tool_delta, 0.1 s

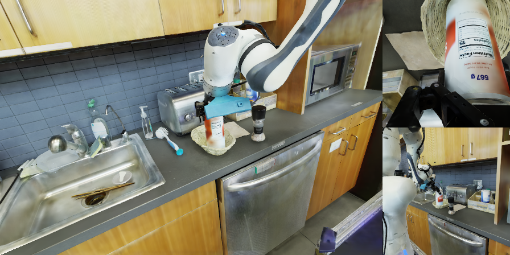R 47 278 670, -8 82 57, -99 1 -15, 75. Camera 435, -6 42 90, 99 14 0

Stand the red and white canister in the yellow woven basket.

R503499501498501500459
